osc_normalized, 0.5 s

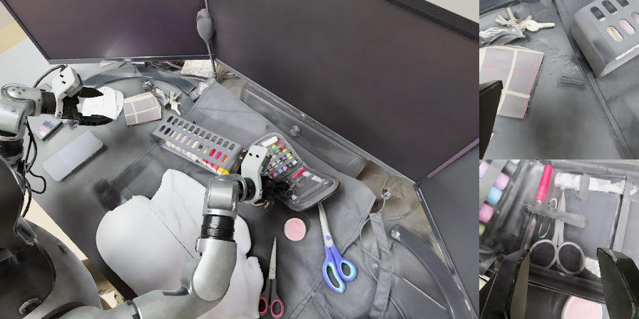R 438 -154 118, 73 -30 -62, 8 -85 51, 37. L 289 282 179, 74 -30 -60, -37 -93 1, 82. Camera 177 -276 781, 33 31 -89, 67 -74 -1

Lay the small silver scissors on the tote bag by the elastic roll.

[0.177, -0.051, -0.118, 0.142, -0.067, -0.161, 0.66, 0.000, 0.000, 0.000, 0.000, 0.000, 0.000, -1.00]
